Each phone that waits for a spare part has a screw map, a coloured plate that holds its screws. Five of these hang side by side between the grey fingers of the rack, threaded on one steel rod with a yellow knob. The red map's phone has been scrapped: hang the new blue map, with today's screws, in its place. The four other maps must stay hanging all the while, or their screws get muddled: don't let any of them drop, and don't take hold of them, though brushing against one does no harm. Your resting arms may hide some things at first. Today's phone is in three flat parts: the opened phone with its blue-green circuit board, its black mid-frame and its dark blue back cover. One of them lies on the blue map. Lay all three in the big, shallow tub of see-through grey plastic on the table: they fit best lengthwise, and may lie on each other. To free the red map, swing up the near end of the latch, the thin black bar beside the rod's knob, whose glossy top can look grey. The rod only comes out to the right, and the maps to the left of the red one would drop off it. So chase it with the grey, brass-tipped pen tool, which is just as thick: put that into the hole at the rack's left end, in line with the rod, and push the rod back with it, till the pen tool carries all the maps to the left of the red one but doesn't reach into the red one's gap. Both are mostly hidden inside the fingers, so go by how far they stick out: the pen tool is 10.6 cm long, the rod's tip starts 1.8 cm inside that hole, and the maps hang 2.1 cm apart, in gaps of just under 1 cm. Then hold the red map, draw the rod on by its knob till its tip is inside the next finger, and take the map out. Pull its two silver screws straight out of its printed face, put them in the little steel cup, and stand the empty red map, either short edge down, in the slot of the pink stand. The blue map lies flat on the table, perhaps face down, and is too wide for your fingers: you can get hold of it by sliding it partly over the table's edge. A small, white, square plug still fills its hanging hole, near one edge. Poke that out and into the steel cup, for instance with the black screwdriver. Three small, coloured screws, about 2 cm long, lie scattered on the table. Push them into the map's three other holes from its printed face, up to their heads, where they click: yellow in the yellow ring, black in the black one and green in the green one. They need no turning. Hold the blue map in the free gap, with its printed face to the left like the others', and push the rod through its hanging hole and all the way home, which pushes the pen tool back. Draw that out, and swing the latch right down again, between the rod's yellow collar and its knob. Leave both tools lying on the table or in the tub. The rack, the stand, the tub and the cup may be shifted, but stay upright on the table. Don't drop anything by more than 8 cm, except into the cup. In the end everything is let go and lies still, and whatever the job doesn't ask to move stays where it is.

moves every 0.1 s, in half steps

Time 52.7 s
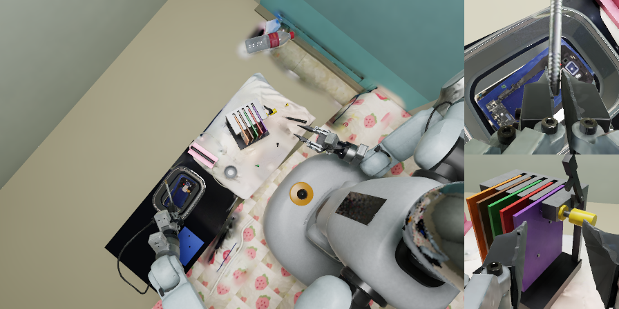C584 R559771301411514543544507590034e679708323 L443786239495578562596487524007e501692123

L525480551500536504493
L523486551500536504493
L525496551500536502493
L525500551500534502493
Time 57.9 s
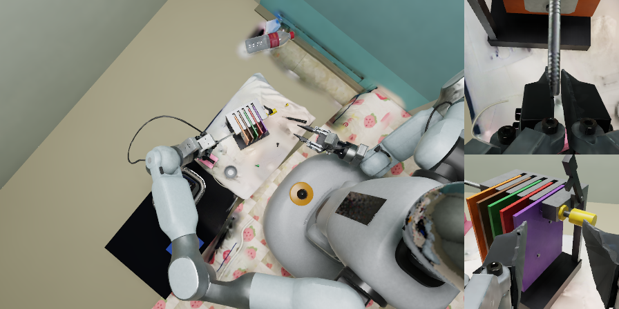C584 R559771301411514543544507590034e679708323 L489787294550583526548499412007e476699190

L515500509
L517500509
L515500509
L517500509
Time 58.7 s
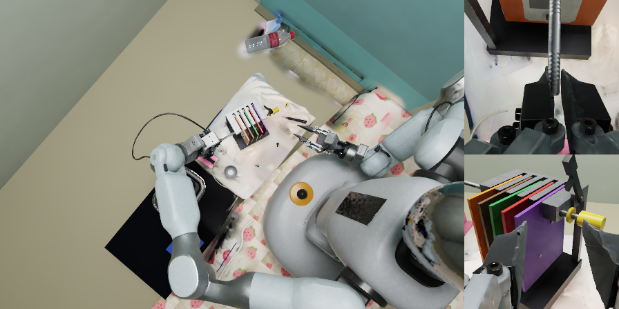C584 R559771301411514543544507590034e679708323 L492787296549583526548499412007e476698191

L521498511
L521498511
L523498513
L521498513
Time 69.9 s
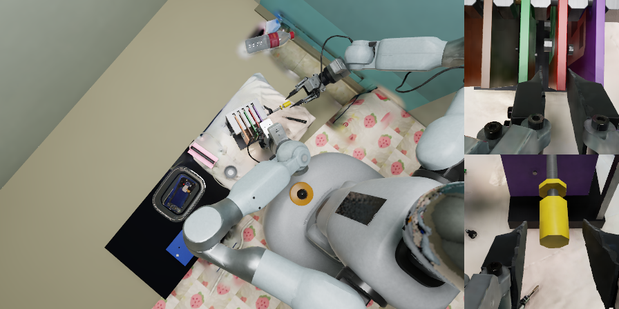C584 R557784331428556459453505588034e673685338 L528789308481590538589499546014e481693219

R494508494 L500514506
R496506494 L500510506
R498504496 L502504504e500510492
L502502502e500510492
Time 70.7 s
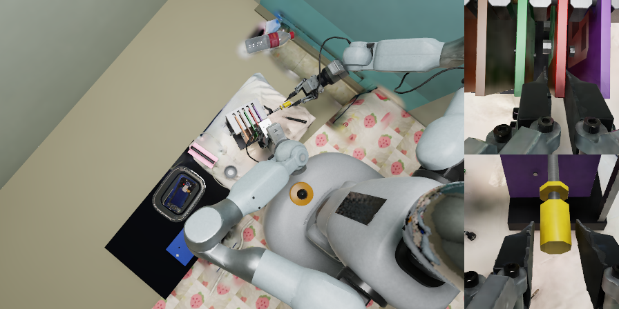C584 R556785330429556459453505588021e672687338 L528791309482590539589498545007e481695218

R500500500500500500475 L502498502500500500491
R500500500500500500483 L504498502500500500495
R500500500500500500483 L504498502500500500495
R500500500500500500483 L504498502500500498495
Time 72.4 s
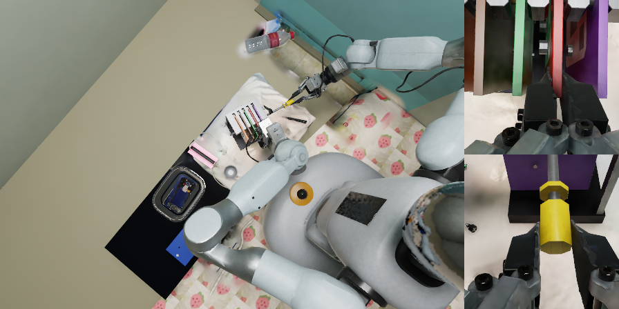C584 R559785332429556459453505588018e673685338 L528791309483591538589498545005e481695218

R514500507
R510500503
R504502502
hold
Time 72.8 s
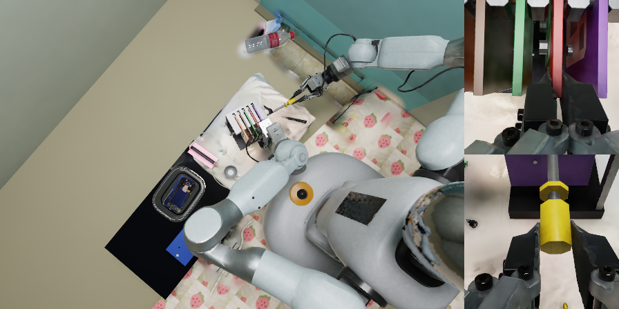C584 R560785333429556459453505588018e674684338 L528791309483591538589498545005e481695218

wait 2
R502500500500500500515 L507500490
R502500500500500500515 L515500477496500498495
R502500500500500500513 L520500467494502498495
R502500500500500500505 L520502467494502496495
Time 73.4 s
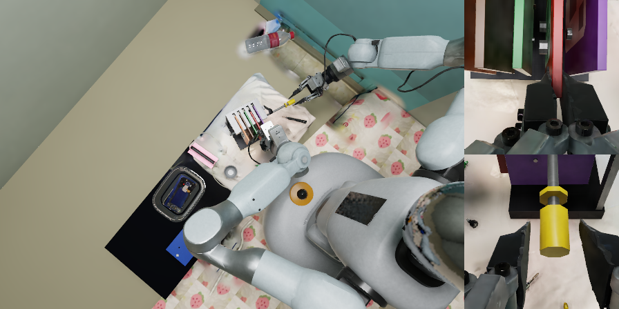C584 R561785333429556458453505588031e674684338 L531790305484592536589498545005e481695217

R510492505 L526502457494500496495
R519486511 L529502446492500496495
R512474501498506498500 L537504440490502495495
R501464490496510496500 L535504440490500495495
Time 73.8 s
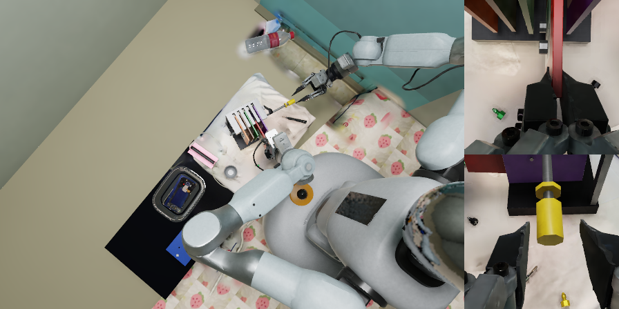C584 R563782335428557461456507590031e675679337 L536791295486594531589498545005e480695215

R486454469494514494500 L535502440492500494495
R476450461494518492500 L537502440492500494495
R465448448492520492500 L525502437492506498495
R459448444492520492500 L513502437494510502495
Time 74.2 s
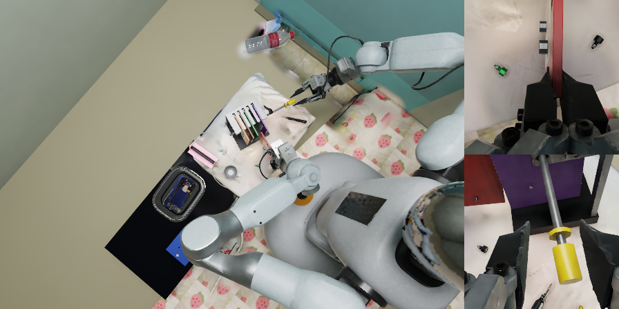C584 R558773329426560469471513595031e678671336 L541791283489596526590499544005e479695213

R472466456494510496500 L504502458496508502495
R470464458494510496491 L482500463503516510495e486458493
R464460462494520492491 L458498456507526518495e479444481
R468460462496512498493 L468500460503518514495
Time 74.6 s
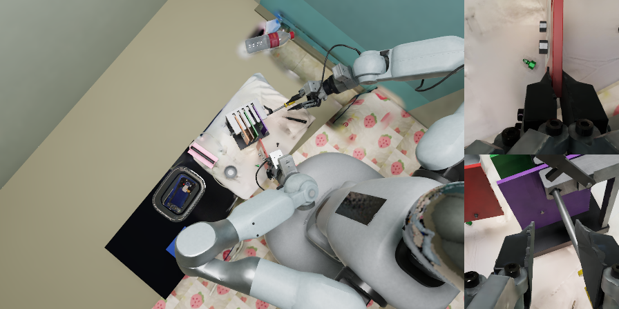C584 R552767322426562475483519597024e678668336 L536791276484594530594505533005e476689209

R468464456496510498500 L476500465503518514495
R464466458494518492500 L466496468507526518495
R466464456494510496500 L472500465503518512495
R461466454496510498500 L474498469505518512495
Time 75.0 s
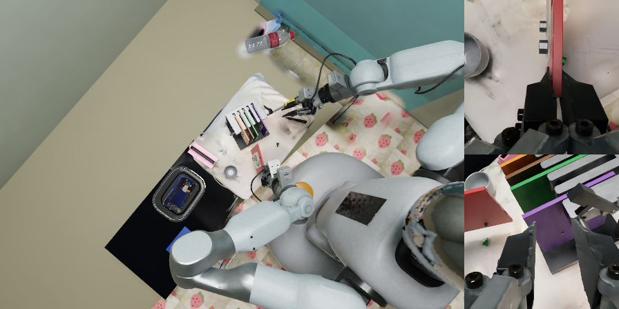C584 R546762316426565481495522597023e678670336 L531790271480591537597514520005e474684204

R456470456496518494500 L466496472509524518495e489466477
R461468454494512498500 L472500467505518514495e493472482
R457474454496510500500 L474498471505518512495
R452482457496514496500 L466496472507524516495
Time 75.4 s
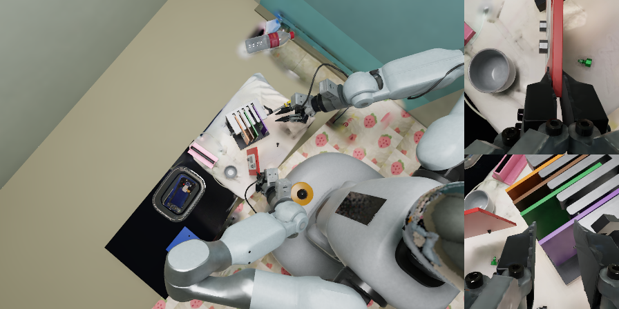C584 R538758309427568488508525596023e675679338 L525789266476586546597524506005e472678199

R455478450494508498500 L472500469505518514495
R454482456498508500500 L472500471505518514495
R447490455498512498500 L466496472509522518495
R455488452496508498500 L470500472505516514495e496484466
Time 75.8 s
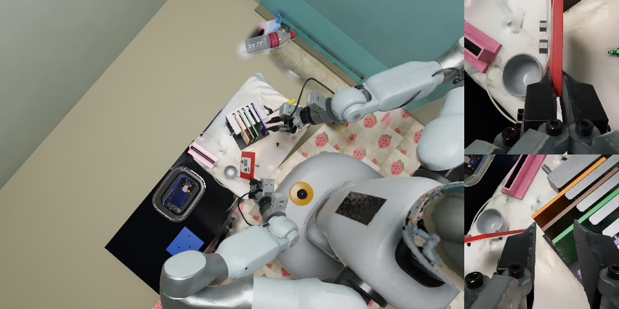C584 R529757301428569493517527595023e666696339 L519788261474580554594534493005e471673193

R456492456496508498500 L472504473505518512495e496484464
R449498455498512498500 L465498478509524518495
R458498456496506500500 L465502474505516514495
R461502454498506498500 L467504478505516514495
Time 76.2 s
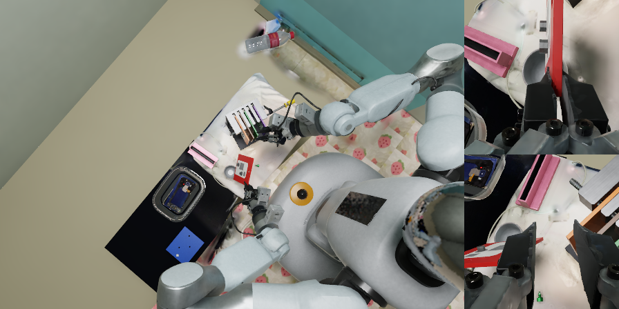C584 R520757293429570497524528593023e653711338 L514788257475575561588544482005e471669188

R456510458500512496500e412558497 L461500480509522518495
R461504452496506498500e424534502 L465506478505516514495
R464510460500506500500 L465504480505516514495
R459518454500510498500 L463500484509522518495e501490478
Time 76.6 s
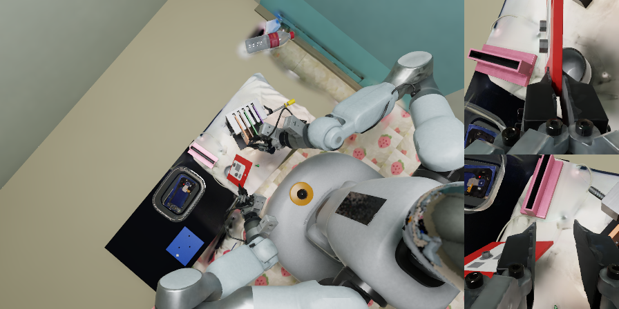C584 R512759285430572502531528591023e639721336 L508788254477568569580554473005e471666186

R469516452498504498500 L465506480507516516495e501496478
R470516456498506498500e439528483 L465506482507516516495
R463522454500510500500e429534476 L463502484509522518495
R470516456 L463506482507516514495
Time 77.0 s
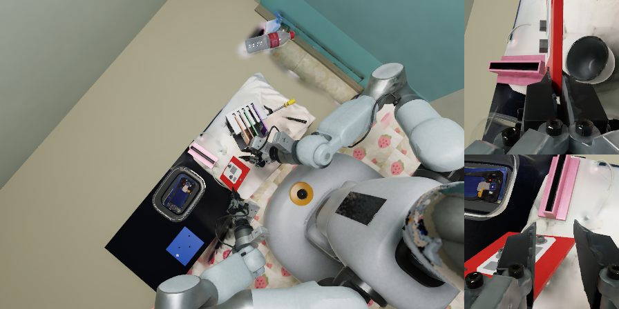C584 R506763276431572504536529589023e625729331 L502788251480562576569564466005e471665183

R474522457500504498500 L461506484507516516495e502500468
R465524454500508498500 L463504486509522518495e502502462
R473522453 L465508484505516514495
R474524457500506498500 L465508486507518514495
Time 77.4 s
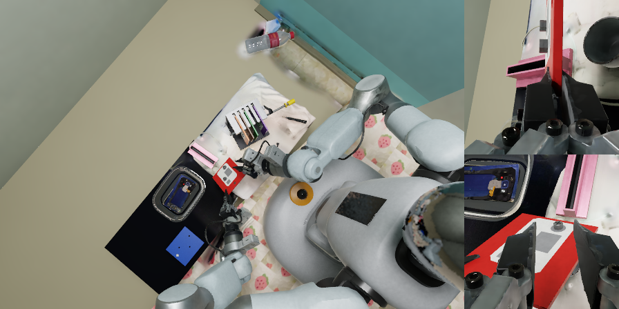C584 R500767268432573507540529587023e616735324 L496789249485555582557573461005e471666178

R467526454502510498500 L465504486509524518495e502508472
R475522453498506498500 L465508484507516516495e504508464
R476524457500506498500 L463508486507516516495
R468526456500508498500 L465504490509522518495
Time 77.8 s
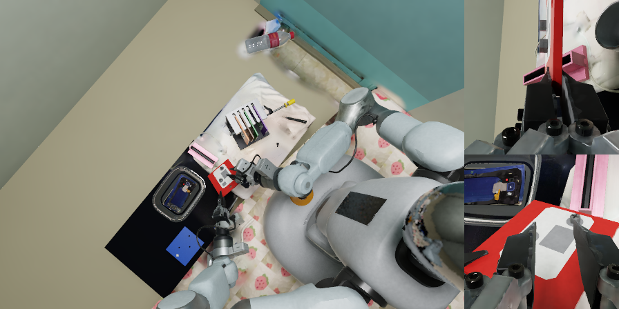C584 R494771259433573511545528584023e607740315 L490789246491549587542581459005e471667173

R473522453 L465506488507516514495e505512476
R476522469500506498500 L471508488507516512495e504514468
R476522473502506500500 L471504490507516514495
R478522469500504498500 L469504490507516514495
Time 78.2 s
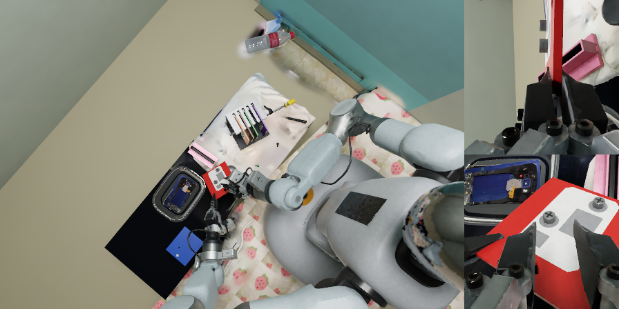C584 R489775252434574513548528583023e600743307 L484790244498544590529586459005e472669170

R485518481 L480504493504512508495
R485514489 L484506493504510508495e503512484
R488514493500502500500 L486502497504510508495e505512480
R488512493 L484504493502508506495
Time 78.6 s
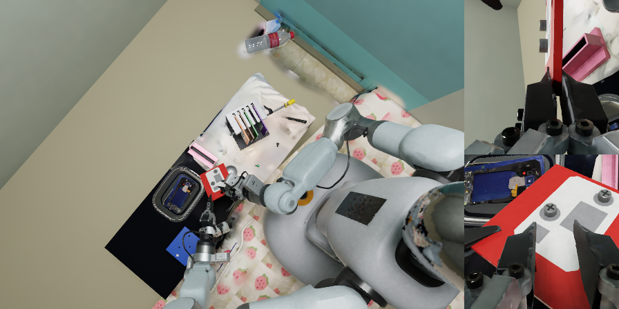C584 R486778250435574514550528582023e598744304 L481791243502541591521589460005e472672168

R489510491 L486502495504508506495
R490510493 L488502495504508506495
R490510495500502500500 L490504495502508506495
R490510495 L490502497502508506495e503510490
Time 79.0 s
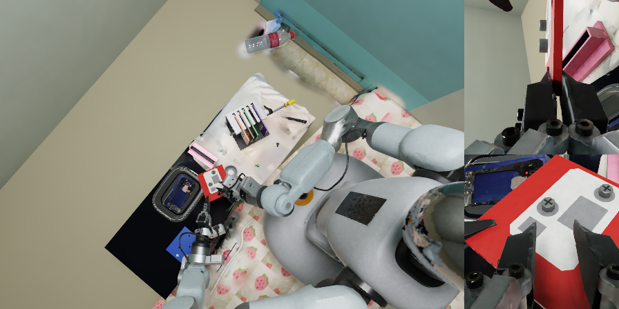C584 R484780249435574515551528581023e596744302 L478791242506539592515591461005e472673168

R494506494 L496502498e503508484
R498502496e490494505 L496502498
Re492494506
R498496502
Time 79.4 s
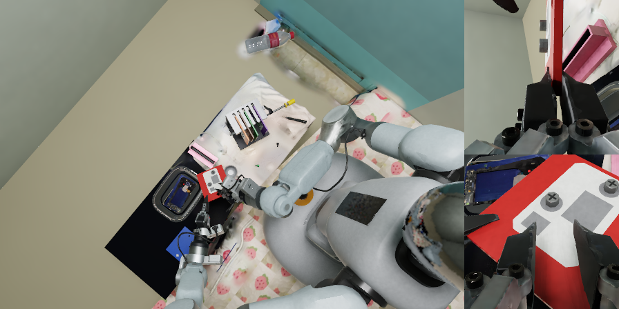C584 R483781248435575515551528581023e595744302 L477791242506538592513591461005e473674167

R498498504
hold
hold
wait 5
R484510505
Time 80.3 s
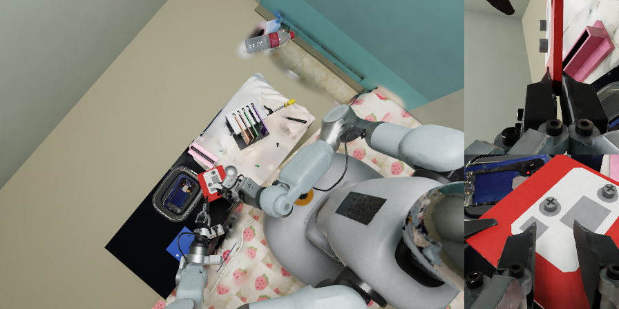C584 R483781248435574515551528581023e595744302 L478791242506539592513591461005e473674167

R472518510500502500500
R469520514
R480510507
R488512505
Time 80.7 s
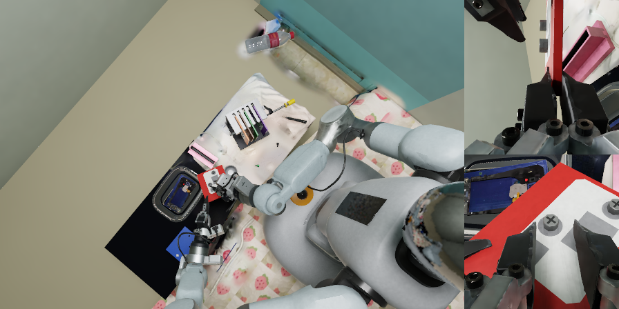C584 R478784250435574515551528581023e593743302 L478791242506539592513591461005e473674167

R490514499
R490516501
R490514499e488492505
R492514500e488492507
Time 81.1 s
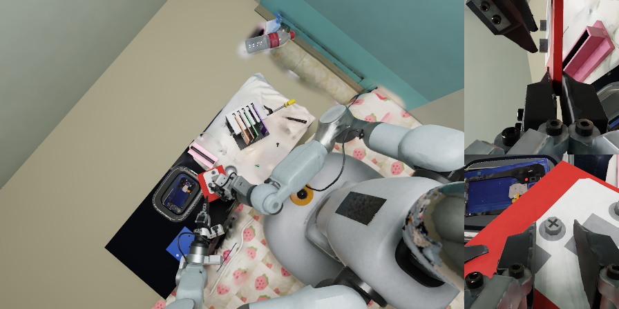C584 R477787250435575515552528581023e592743302 L478791242506539592513591461005e473674167

R492512500
R494514498
R496508498
R498504498
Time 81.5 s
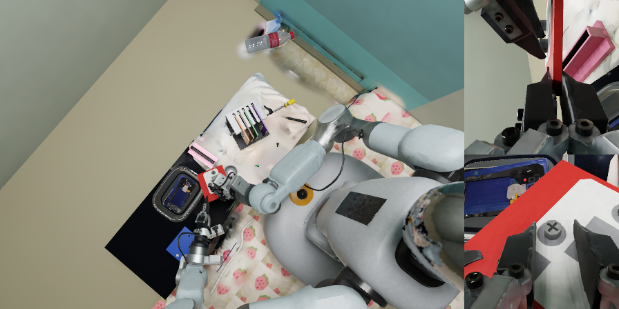C584 R476789251435575515552528581023e591742302 L478791242506539592513591461005e473674167

hold
R498500498
R500498498500502502477
R500500498500502502477e490492509
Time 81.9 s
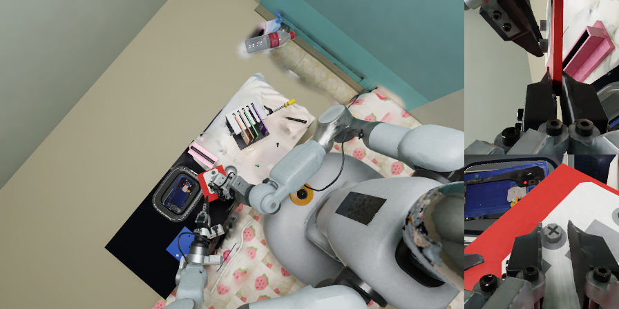C584 R475789251435574516552529580013e591742302 L478791242506539592513591461005e473674167

R502502496500500500485e491490511
R502502498502498500491
R502502498500500500491
R502502498500500500491
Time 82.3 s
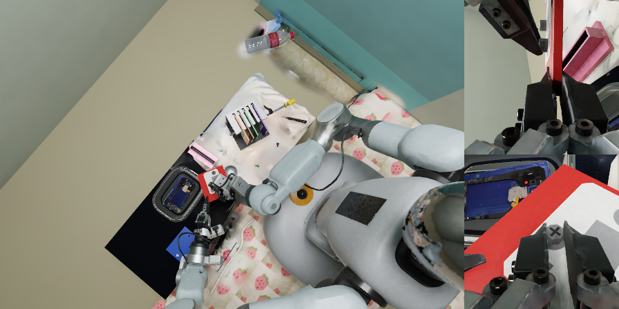C584 R475789250434574516552528581010e589741303 L478792242506539592513591461005e473674167

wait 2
R500492504
R498482506
R507478522
R516478533
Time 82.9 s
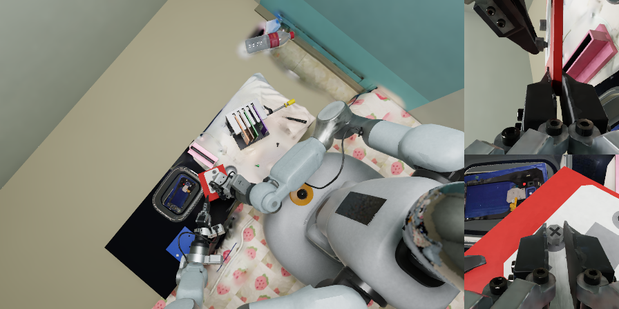C584 R476786252435574515551529581010e591740306 L479791242507538592514591462005e473674167

R533488548 L496504496
R545502562 L494504494
R549508555 L498502496
R549510547
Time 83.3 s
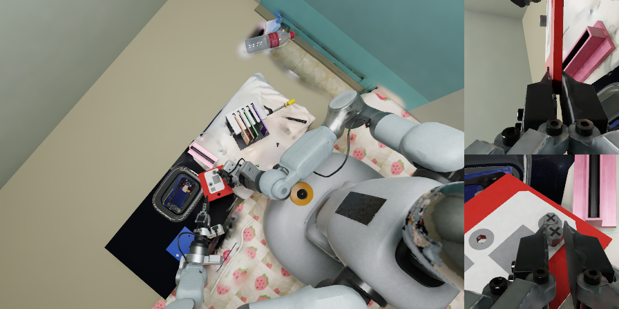C584 R485787264435574516552528581010e600739314 L478791242506538592513591461005e473674167

R549512547
R549512547
R535532518
R524554491
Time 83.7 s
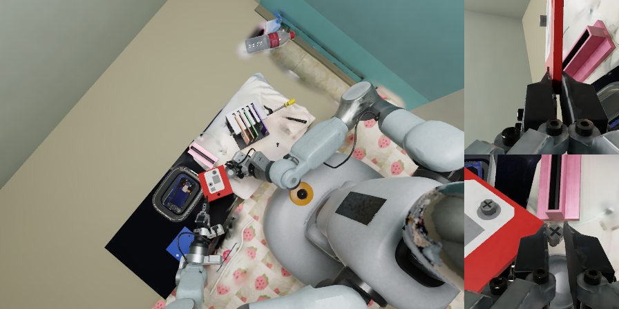C584 R492792270434573516552529581010e610738320 L478791242506538592513591461005e473674167

R523566477
R515546487e517518479
R507534488e513516479
R505532488
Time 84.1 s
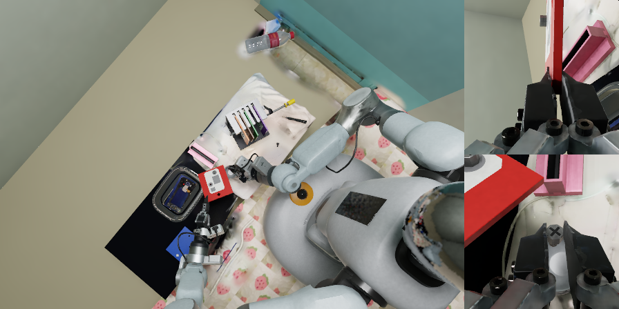C584 R495801267434574516552528581010e613741316 L478791242506539592513591461005e473674167

R507532490
R507528490
R505522490
R504518492
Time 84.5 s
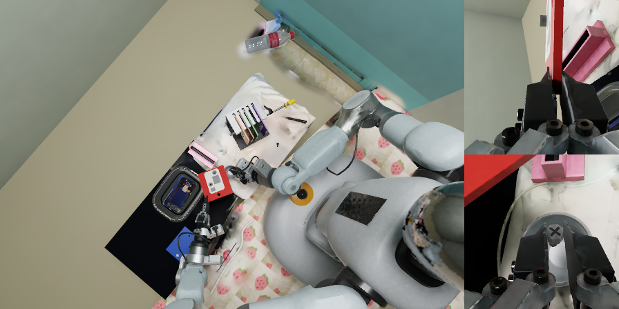C584 R496806266434574516552528581010e613742314 L478791242506539592513591461005e473674167

R504518492
R504516492
R504516492
R504514494
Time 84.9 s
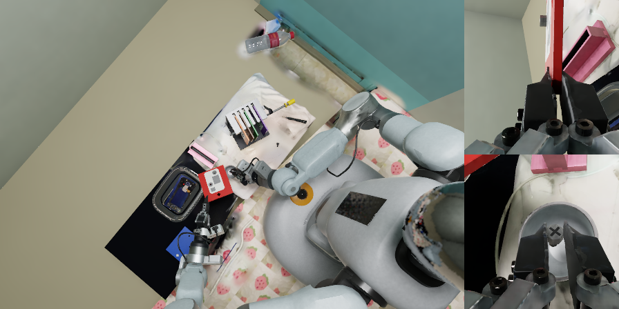C584 R496808265434574516552528581010e613743313 L478791242506539592513591461005e473674167

R504508496
R502504496
hold
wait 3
R502500500500500500514
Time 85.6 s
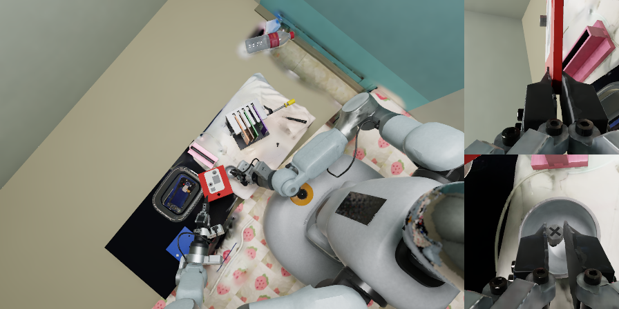C584 R496809264434574516552528581010e613743313 L478791242506539592513591461005e473674167

R500500500500500500513
R500500500500500500510
hold
R496478508
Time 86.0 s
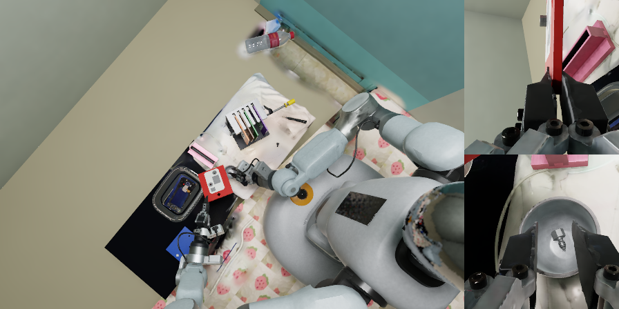C584 R496809264435574516552528581021e613743313 L478791242506539592513591461005e473674167

R493454518
R485436525
R483432525
R477426521
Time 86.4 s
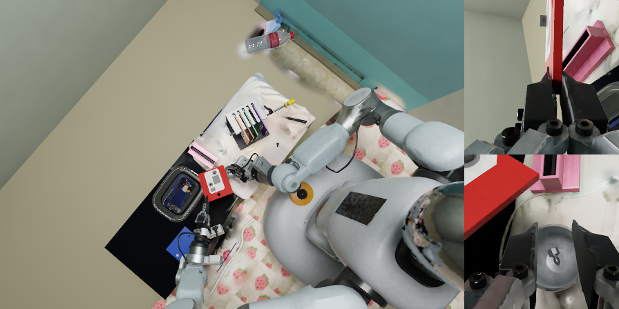C584 R495799268435575516552528581021e612741316 L478791242506539592513591461005e473674167

R469418522
R454440499e469504488
R449470477e462514468
R458494468
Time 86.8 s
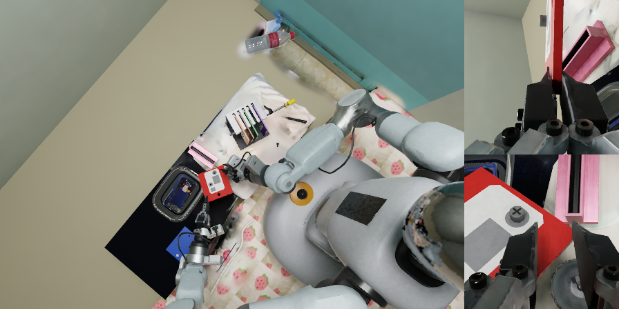C584 R487789266434574516551529581021e606741314 L478791242506539592513591461005e473674167

R473500485
R476504493
R478508495
R480510495
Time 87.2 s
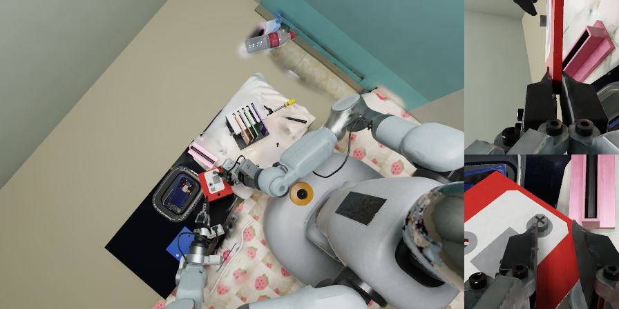C584 R482791264435574516552528581021e602742311 L478791242506539592513591461005e473674167

R484508495
R486508497
R488508495
R488506497
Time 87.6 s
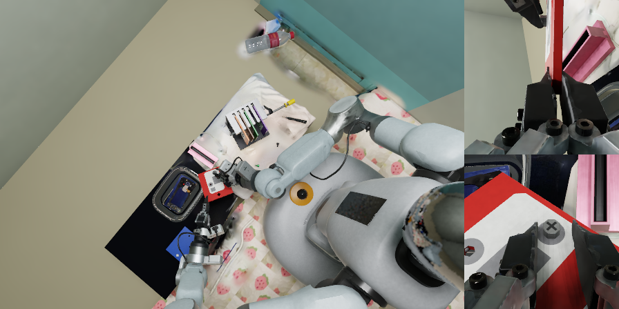C584 R480793263435574516552528581021e600742309 L478791242506539592513591461005e473674167

R488506495
R490502499e486492507
R496500500e488492509
hold
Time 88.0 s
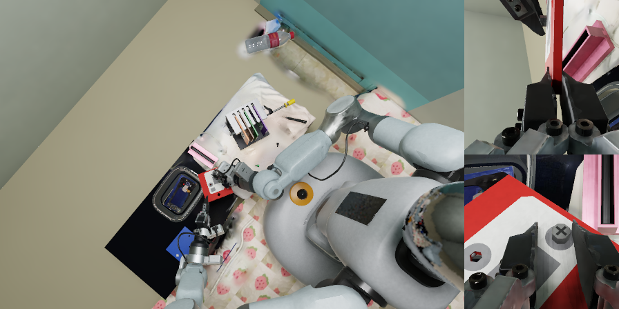C584 R479793262434574516552528581021e598741309 L478792242506539592513591461005e473674167

hold
hold
R500500502500500500479
R500500502500500500479
